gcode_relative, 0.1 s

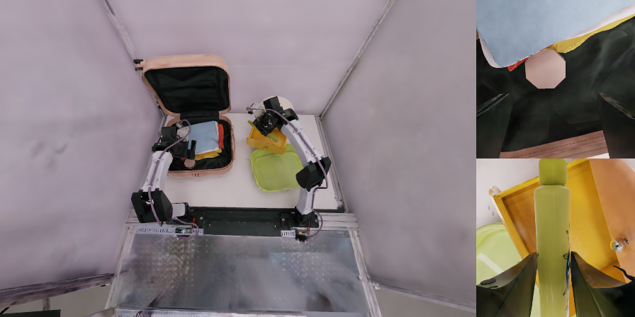R 422 -105 237, 50 32 -81, 76 -61 23, 30. L 314 312 159, 57 -13 -81, -18 -98 3, 81. Camera -165 19 969, 49 1 -87, 2 -100 0

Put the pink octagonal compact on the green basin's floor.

T1 G91 G1 X0.2 Y-0.6 Z0.1 A-0.2 B0.1 C0.2 S0.0
T2 G91 G1 X0.0 Y0.0 Z0.0 A0.0 B0.0 C0.0 S81.7
